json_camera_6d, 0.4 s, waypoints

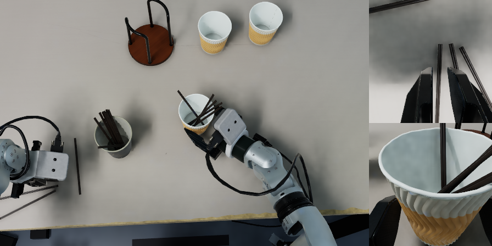R 29 -7 953, -75 -49 44, 63 -74 25, 62. L -283 111 932, 18 34 92, -4 94 -34, 14. Camera 939, 0 -32 -95
{"right": {"position": [0.029, -0.007, 0.953], "rotation": [-0.199, -0.465, -0.863, 0.628, -0.737, 0.252], "gripper": 0.062}, "left": {"position": [-0.283, 0.111, 0.932], "rotation": [0.983, -0.025, -0.183, -0.039, 0.939, -0.342], "gripper": 0.014}}

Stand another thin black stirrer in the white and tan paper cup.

{"right": {"position": [0.030, -0.007, 0.953], "rotation": [-0.199, -0.465, -0.863, 0.628, -0.737, 0.252], "gripper": 0.059}, "left": {"position": [-0.282, 0.114, 0.942], "rotation": [0.982, -0.018, -0.186, -0.047, 0.939, -0.341], "gripper": 0.013}}
